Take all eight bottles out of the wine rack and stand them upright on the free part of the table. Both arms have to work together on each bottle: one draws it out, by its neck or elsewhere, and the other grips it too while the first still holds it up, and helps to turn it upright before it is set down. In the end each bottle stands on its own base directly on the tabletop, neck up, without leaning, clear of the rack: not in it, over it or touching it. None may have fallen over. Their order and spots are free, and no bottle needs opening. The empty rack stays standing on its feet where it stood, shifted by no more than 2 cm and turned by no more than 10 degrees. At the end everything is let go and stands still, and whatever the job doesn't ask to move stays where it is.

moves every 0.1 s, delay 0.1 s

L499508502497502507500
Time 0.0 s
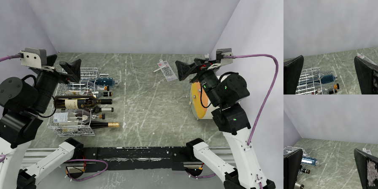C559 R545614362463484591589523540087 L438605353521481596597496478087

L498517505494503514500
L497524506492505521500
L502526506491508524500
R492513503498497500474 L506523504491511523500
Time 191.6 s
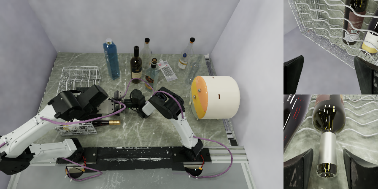C559 R454721363400503493493497600028 L438669346494576564500564423086

R501505501498501497472 L503493503503500497500
R501505501498501497472 L502494503503500497500
R501505501498501497472 L503494503503500497500
R511505501498501497490 L503494503503500497500
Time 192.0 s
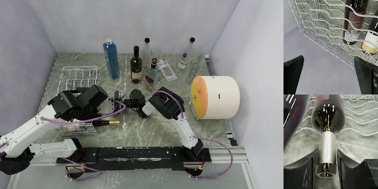C559 R454721363400503493493497600028 L438669346494576564500564424086

R520505501498501497490 L503494503503500497500
R532506501498501497490 L509506510498500496500
R541506499498500497490 L516517516494500495500
R544506499497500497490 L521526520490500495500
R544501500497499497490 L526537521486501494500
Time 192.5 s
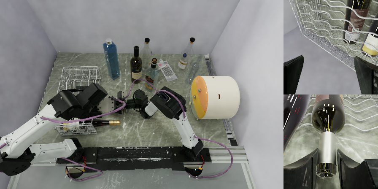C559 R459721363400503494494497600028 L439670349495577564503564423086

R541495499498499497490 L529544521482503494500
R538490498498499498490 L527543518483503493500
R539483499 L527543517482504492500
R539476499 L527543515481504491500
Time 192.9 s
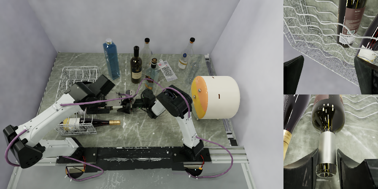C559 R470721364400505494494500600028 L444681355495586551505551414086

R534474499 L523538512482504492500
R527474499503499502490 L521539511481503492500
R520475499505499504490 L520533509482503491500
R515476499507498505490 L519528509484503491500
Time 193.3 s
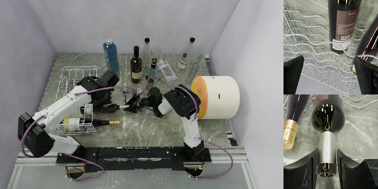C559 R480719364400508495496506600028 L449694360498594533506533406086

R511476499507498505490 L518523508488503491500
R508477499508498505490 L517517507492502491500
R505477499508498505490 L515514505495502492500
R505477499508498505490 L512513505495501493500
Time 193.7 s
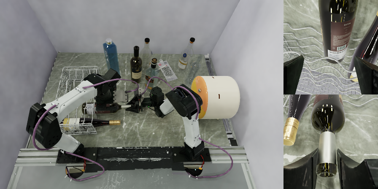C559 R482719364400508495496507600028 L452700362501597524506524403086

R504477499508498505490 L510512504495501495500
R504477499508498505490 L508513502495501495500
R504477499508498505490 L507512501496501496500
R504477499508498505490 L507511501496501495500
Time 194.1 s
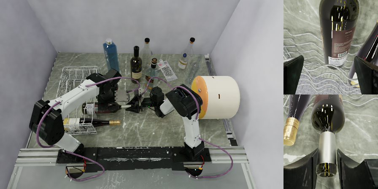C559 R482719364400508495496507600028 L453703364503597522506522403086

R504477499508498505490 L506512500495501496500
R504477499508498505490 L504512499495500497500
R501479499508498505490 L503510497495500497500
R500485499506498504490 L503507496496500497500
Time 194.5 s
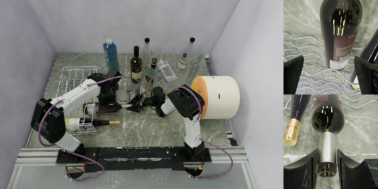C559 R483715364400506496496504600028 L454705365504598522506521402086

R499491498505498503490 L503506496496500497500
R499494498504498502490 L503506496496500497500
R499494498504498502490 L502506496496500497500
R499494498504498502490 L502506496496500497500
R499494498504498502490 L502506496496500497500
R499494498504498502490 L503506496496500497500
R499494498504498502490 L503506496496500497500
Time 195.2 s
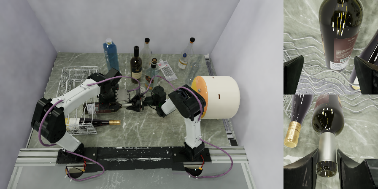C559 R483715364400505496496503600028 L454705365504598521506521402086

R499494498504498502490 L502506496497501498500
R499495498503498502490 L502505496497501498500
R499495499502499502490 L501505496497500498500
R499496499 L501505496497500498500
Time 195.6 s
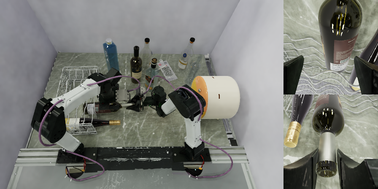C559 R483714364400505495495501600028 L455705365505598521506521402086

R499497499 L501505496497500498500
R499498499 L501505496497500498500
R500498499 L501505496497500499500
L501505496497500499500
